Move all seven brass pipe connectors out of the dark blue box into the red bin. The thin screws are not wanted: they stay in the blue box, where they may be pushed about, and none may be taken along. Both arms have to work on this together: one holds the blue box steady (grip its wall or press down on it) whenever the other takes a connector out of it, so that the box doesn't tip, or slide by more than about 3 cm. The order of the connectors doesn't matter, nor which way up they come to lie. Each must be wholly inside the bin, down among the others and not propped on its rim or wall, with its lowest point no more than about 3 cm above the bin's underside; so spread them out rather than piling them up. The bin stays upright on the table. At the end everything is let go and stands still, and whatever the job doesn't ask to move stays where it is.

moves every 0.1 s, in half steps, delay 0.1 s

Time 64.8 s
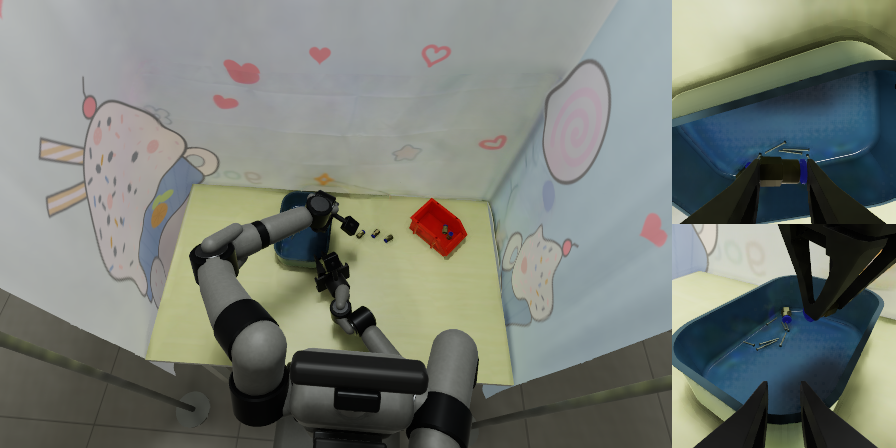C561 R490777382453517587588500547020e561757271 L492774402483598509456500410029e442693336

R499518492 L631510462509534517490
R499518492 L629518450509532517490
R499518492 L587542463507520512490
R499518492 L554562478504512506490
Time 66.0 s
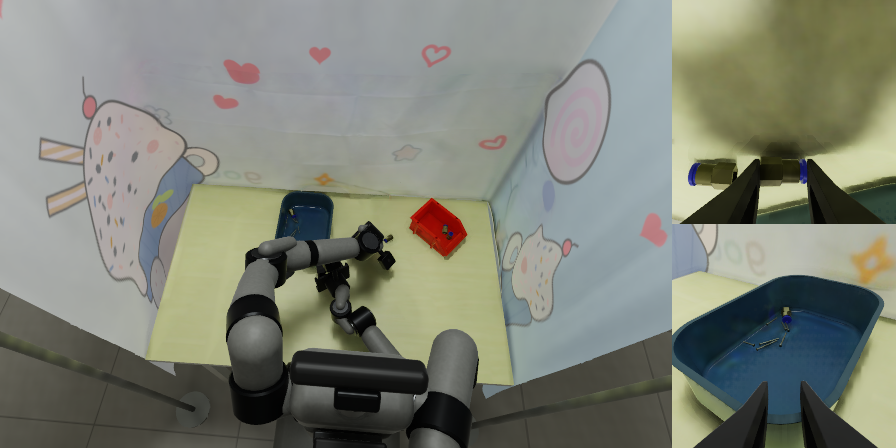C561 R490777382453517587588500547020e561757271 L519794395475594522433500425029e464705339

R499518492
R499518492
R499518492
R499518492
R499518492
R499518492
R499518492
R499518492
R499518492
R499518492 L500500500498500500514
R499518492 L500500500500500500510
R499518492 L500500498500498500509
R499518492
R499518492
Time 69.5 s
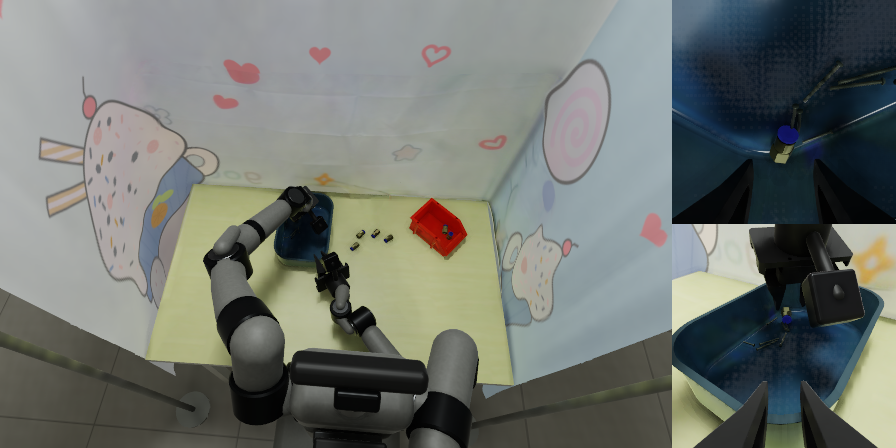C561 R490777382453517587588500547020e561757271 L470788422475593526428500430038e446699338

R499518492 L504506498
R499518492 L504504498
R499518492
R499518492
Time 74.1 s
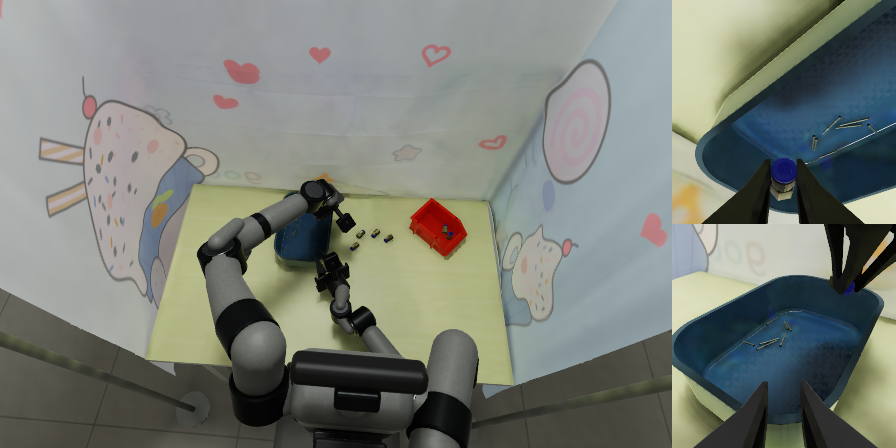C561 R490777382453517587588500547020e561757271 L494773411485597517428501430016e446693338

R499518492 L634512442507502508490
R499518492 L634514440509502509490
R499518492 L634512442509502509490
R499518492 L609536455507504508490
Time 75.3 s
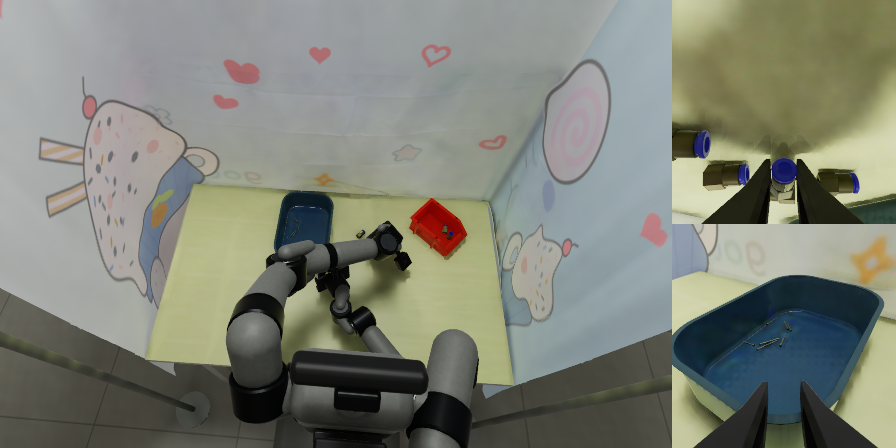C561 R490777382453517587588500547020e561757271 L532794396475593526428500431016e475709338

R499518492 L500504496
R499518492 L500504496
R499518492 L502504496
R499518492 L502504496
R499518492
R499518492
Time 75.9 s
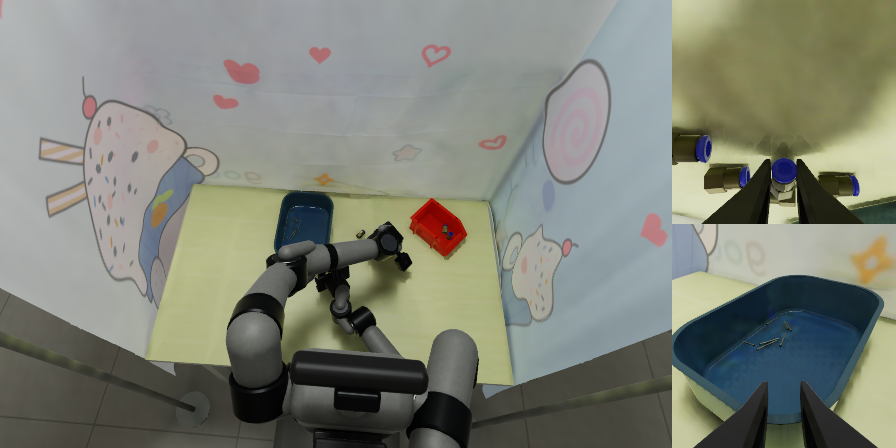C561 R490777382453517587588500547020e561757271 L532794396475594525428500431016e475709338

R499518492
R499518492
R499518492
R499518492
R499518492496500498516 L500500500500500500514
R499518492496500498516 L500500500500500500507
R499518492496500498509 L500500500500500500505
R497518492
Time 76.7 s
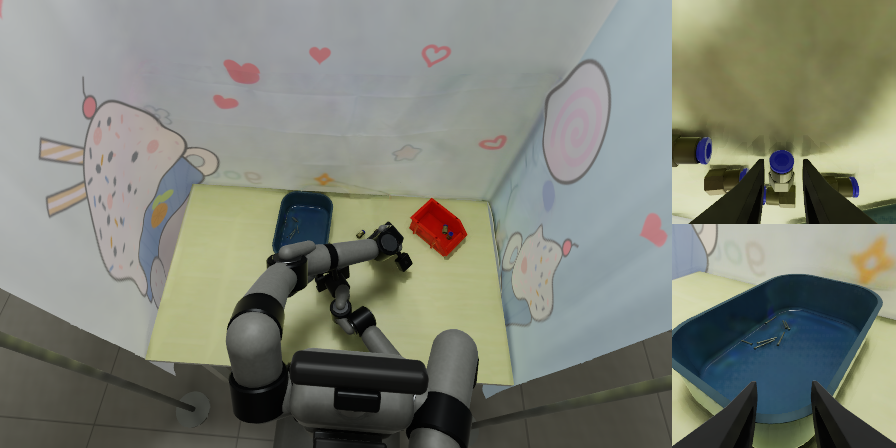C561 R490777382453517587588500547034e561757271 L532794396475594525428500431023e475709338

R497518492
R497518492
R499518492
R499518492 L502486498
R499518492 L506474494
R499518492e478506478 L508458493
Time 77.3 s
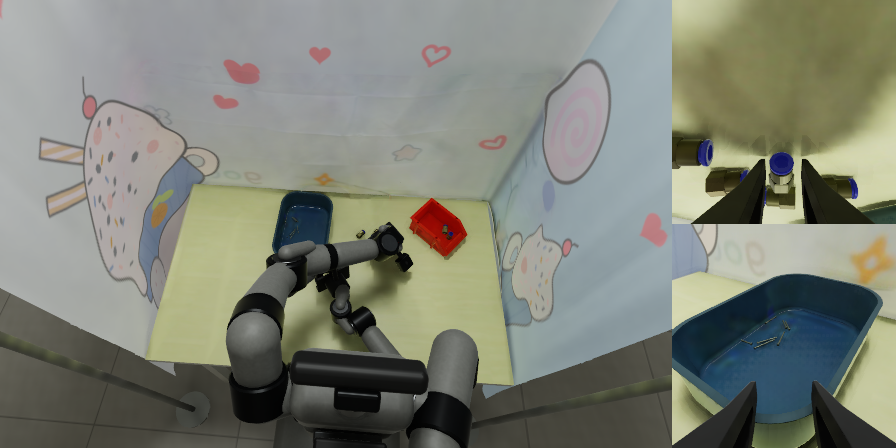C561 R490777382453517587588500547035e560758271 L533793394476594525428500431022e475708338

R497518492e472508472 L504450498
R497518492 L478434504500494500500
R497518492494500498500 L456420503496490496500
R499518492494498498500 L413424523496482494500
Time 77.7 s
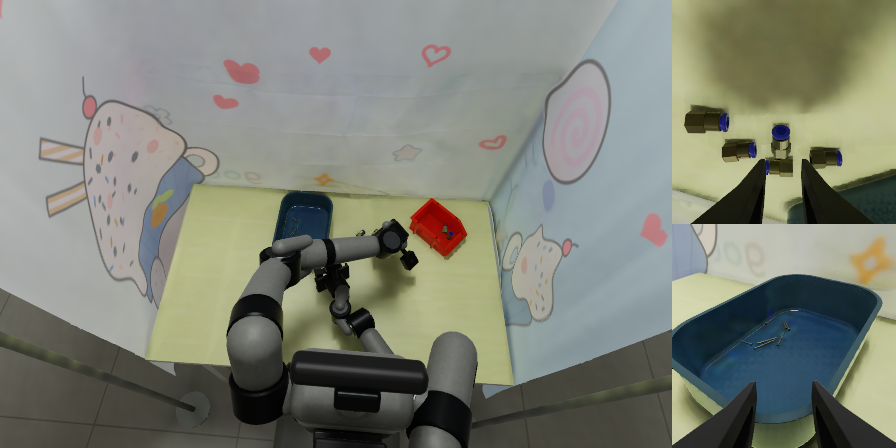C561 R490777382454517587588500547035e557758268 L534783392478595523428500431022e470704340

R499518492e480504479 L383436537497474492500
R499518492e476504478 L362448537495470492500
R499518492 L366450532495472490500e404448483
R498508496 L372450530497474490500e412448477
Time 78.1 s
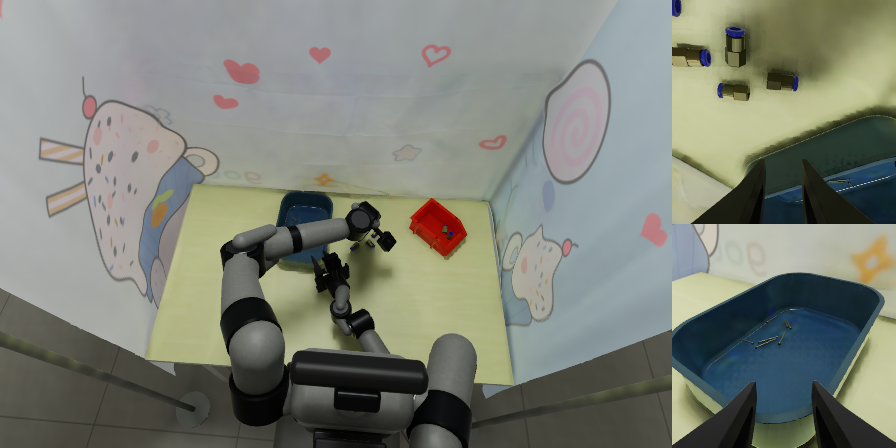C561 R489778382453517587588501547035e554759266 L513772396482597515439501420022e452696339

R496498500 L372450530497476490500
R496484502 L369462520497476490500
R498468504e488502495 L365472512497476490500
R507450508499494492500e504500504 L366482504495478490500
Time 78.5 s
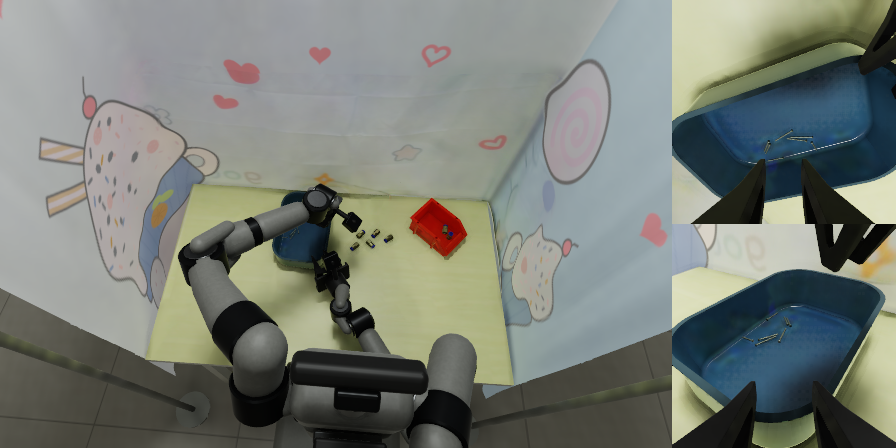C561 R490778382453521586588501548035e554759266 L488764400487599509454502411022e435688333

R515438513499490488500 L366488500495478492500
R541430531498476472500 L365496492493478492500
R559436538493462458500 L367496492495480490500
R570446545492458452500 L377494497497480492500
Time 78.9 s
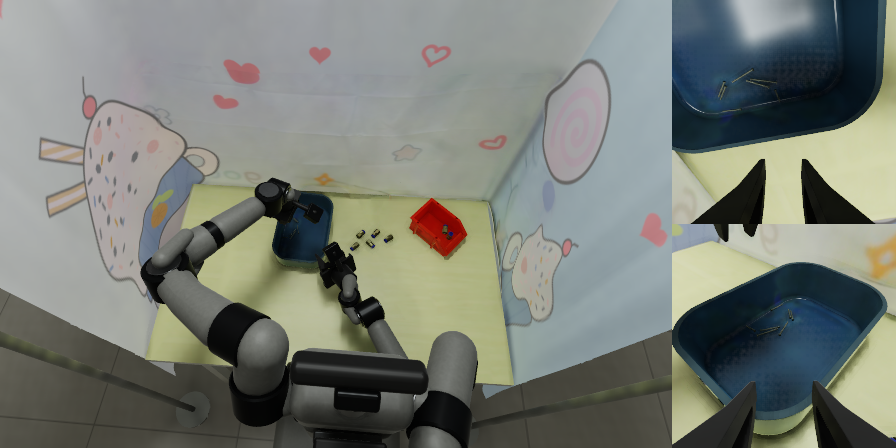C561 R494772383446537576580493560035e561757271 L463762400494600503467501406022e422683324

R557456542492456452500 L385496497496480494500
R547470535488454451500 L419498496498486494500
R549474536488454449500e590384621 L448496500500492496500e483504483
R547476536490454449500e571370615 L478496500
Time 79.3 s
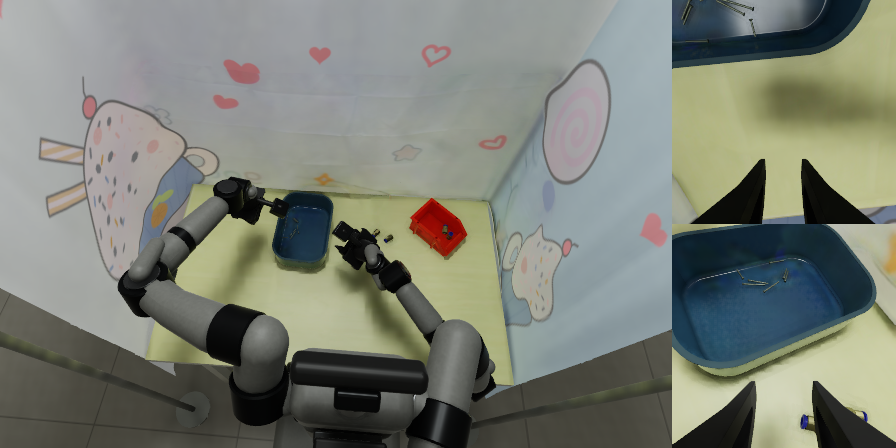C561 R507769389443564552551479583035e581743293 L443761399499600501478500402022e416681318

R549478538490454449500 L492500499
R549478538488452449500
R547474540490452451500
R545472543490452451500
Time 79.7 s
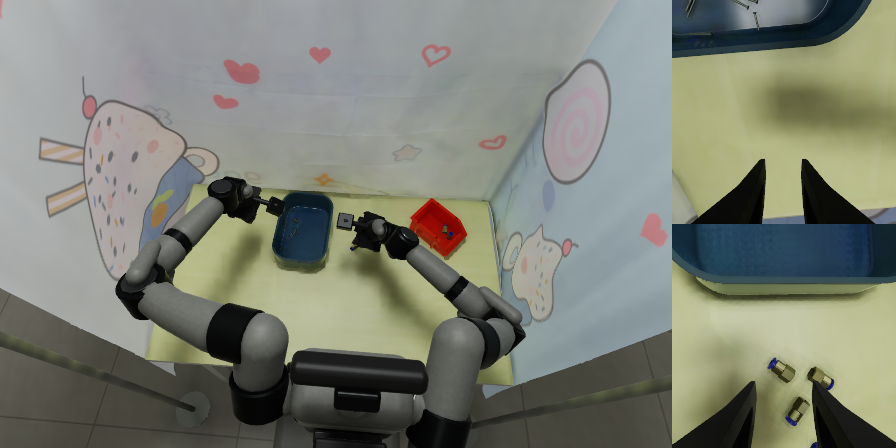C561 R518771394459588523514481597035e589719312 L442761400500600501479501402022e415682317

R539476539488452451500
R527476534489454457500
R521476533491456461500
R512482523494466470500
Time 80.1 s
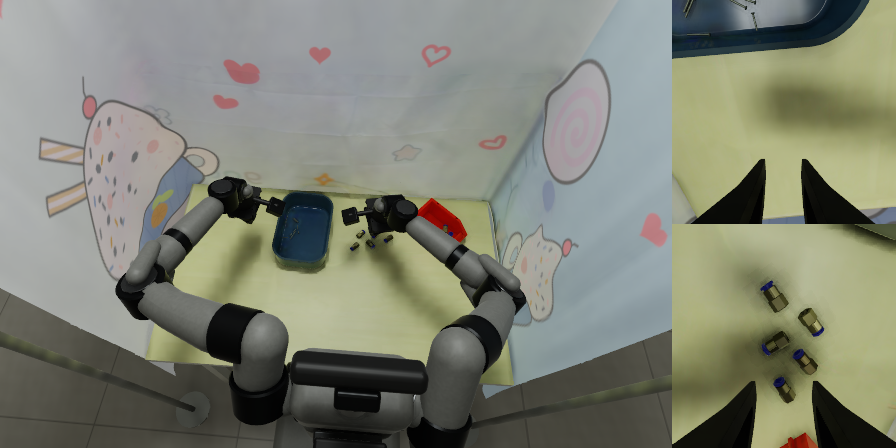C561 R530771400487599503479495598035e585703323 L442761400500600501479501402022e415682317

R499482516497476482500
R489486509499484492500
R486488505502492498500e490482507
R484490503504494500500e494484504
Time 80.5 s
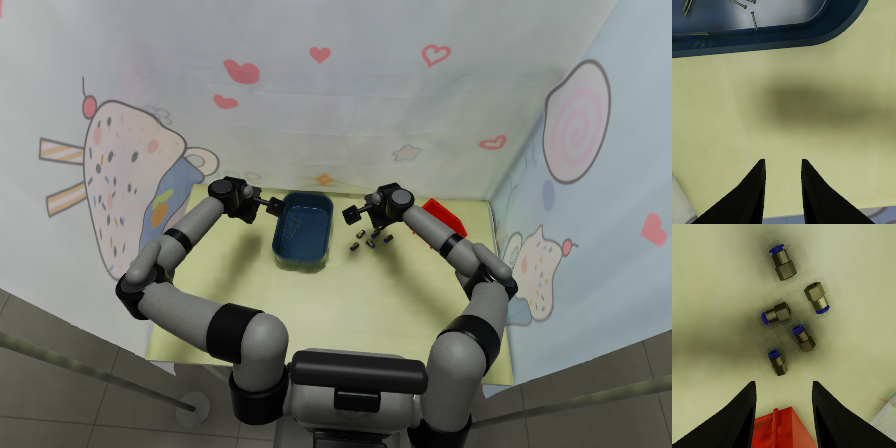C561 R533770402499600498468502595035e580699327 L442761400500600501478501402022e415682317

R482488505504494500500
R483486507504494502500
R482488505504494502500
R486492503504494502500
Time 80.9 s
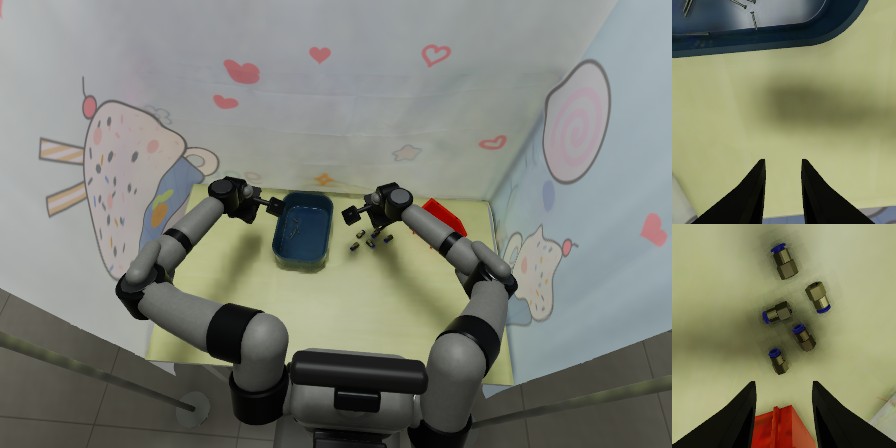C561 R533769402500600498467502595035e580698327 L442761400499600501478501402022e415682317

R490494501
R494498498
hold
hold
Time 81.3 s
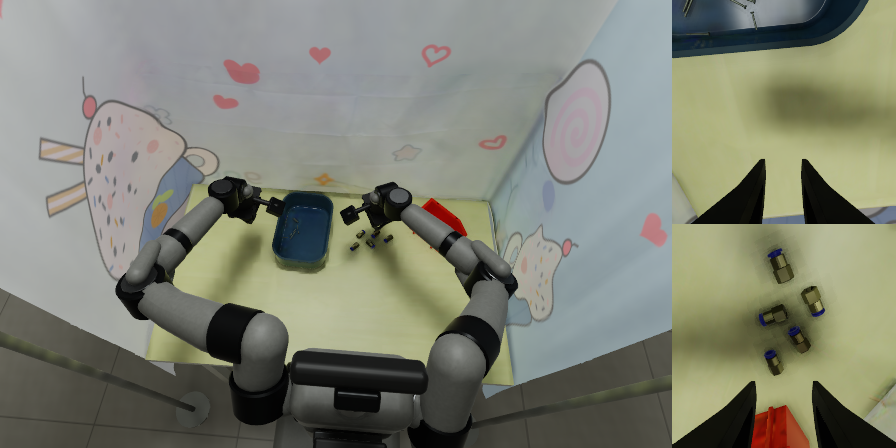C561 R532769402499600499466501594035e579697327 L442761400499600501478501402022e415682317

hold
R488512495500490500496
R477524492500480500500
R457546483500462500500
R446566478500452498500
R448574474498456498500
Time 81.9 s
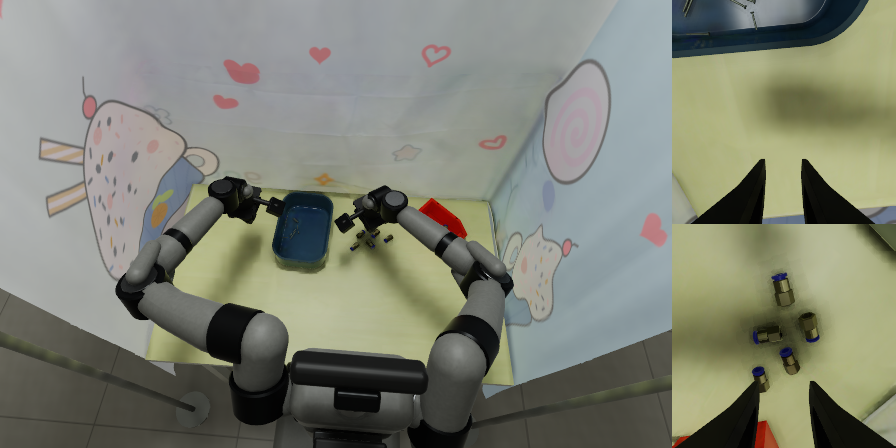C561 R525774401499600500447500585031e577699328 L442761400499600501478501402022e415682317

R456566479498464500500
R479550492500482500500
R494544496
R502540500
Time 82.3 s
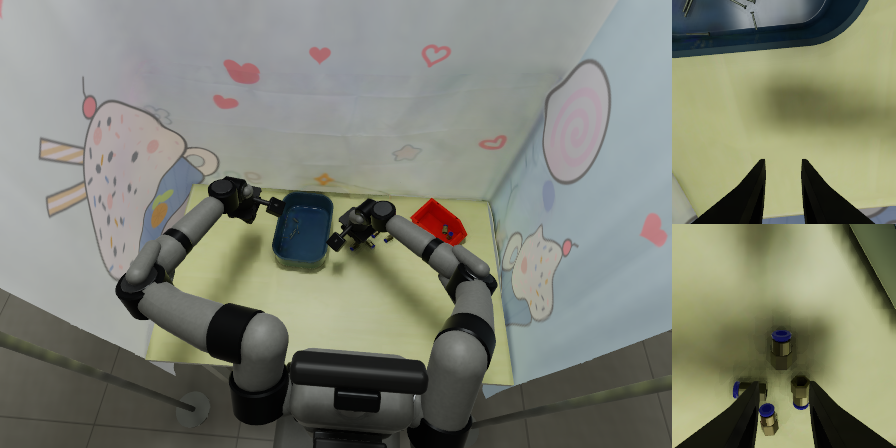C561 R518785397499600499430500572031e572704329 L442761400499600501478501402022e415682317

R502536498
R500522498
R498508500
hold
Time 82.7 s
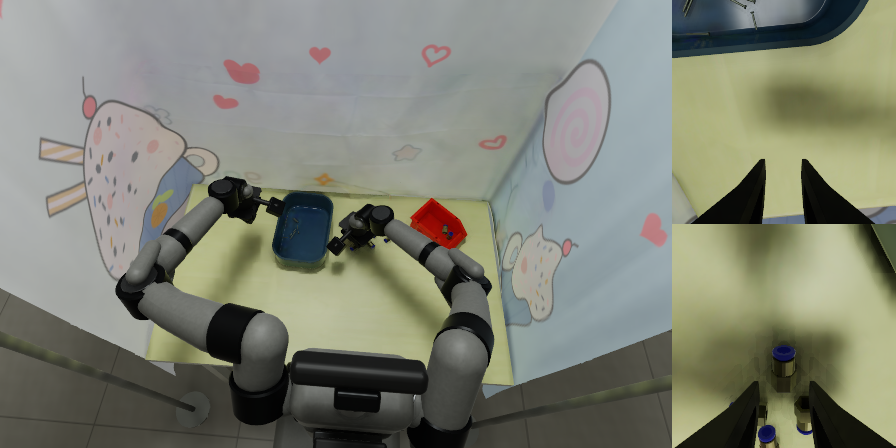C561 R518790397500600499431501572031e570707329 L442761400499600501478501402022e415682317

R502504502
R504504502
R504504502
hold
